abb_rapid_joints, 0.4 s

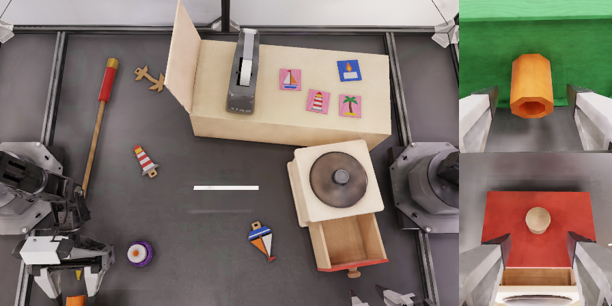R joints 61 13 21 -21 83 -31, -214 -257 107, 53 9 -85, -17 99 0, 44. L joints -12 14 70 -101 67 174, -228 293 61, -93 -4 -37, -4 100 -1, 55. Camera -161 4 795, 30 -1 -95, 0 -100 1
T_ROB_R: MoveAbsJ [60.6,13.4,20.9,-20.6,83.4,-31.3], vmax, fine, tool0;
T_ROB_R: g_MoveTo 44.1;
T_ROB_L: MoveAbsJ [-12.3,14.1,70.1,-101.3,66.7,173.6], vmax, fine, tool0;
T_ROB_L: g_MoveTo 54.8;

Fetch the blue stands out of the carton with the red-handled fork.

T_ROB_R: g_MoveTo 44.2;
T_ROB_L: MoveAbsJ [-0.3,10.0,71.0,-87.9,68.1,168.9], vmax, fine, tool0;
T_ROB_L: g_MoveTo 56.3;
